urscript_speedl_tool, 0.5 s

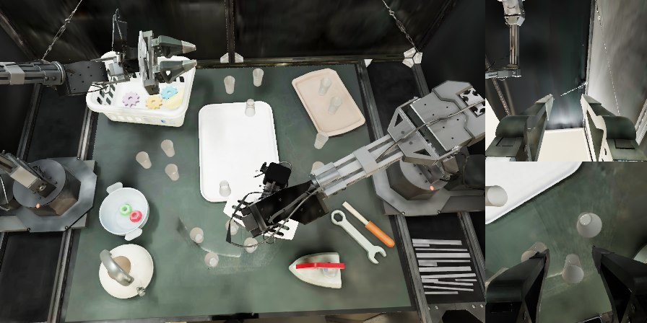R 41 744 184, 3 98 22, 93 5 -37, 52. L -112 558 508, 98 -17 10, -11 -3 99, 46. Camera 842, 0 91 41, 100 0 0

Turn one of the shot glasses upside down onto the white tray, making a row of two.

speedl(in_tool([0.010, 0.017, 0.009, -0.09, 0.10, 0.08]), a=5) # right
rq_move(37) # right
speedl(in_tool([0.039, 0.014, -0.006, -0.08, 0.03, -0.01]), a=5) # left
rq_move(62) # left
